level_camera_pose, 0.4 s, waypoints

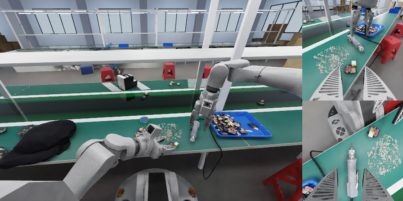R 266 497 533, -9 100 4, -88 -9 46, 74. L 85 519 428, 63 57 53, 65 -1 -76, 67. Base. Camera 583, -1 51 86, 100 1 0
R566624383491600504412491546074 L521630357563557553565499424067 B500500500

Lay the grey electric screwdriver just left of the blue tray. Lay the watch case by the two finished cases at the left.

R567625384493600504411492545074 L521630357563557553565499424068
